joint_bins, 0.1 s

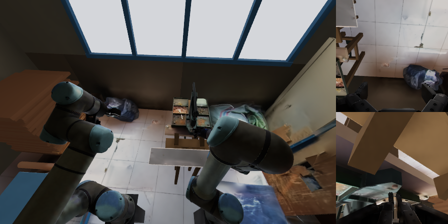R joints 61 -77 147 -188 -44 -54, 510 -188 725, 62 48 -62, -61 79 0, 7. L joints 72 -125 112 -104 -83 -15, 380 331 1048, 47 -1 -88, 2 100 -1, 87. Camera -73 4 1574, 68 2 -74, 2 -100 0

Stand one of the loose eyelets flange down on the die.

131 133 126 122 126 132 1 128 128 128 128 128 128 254
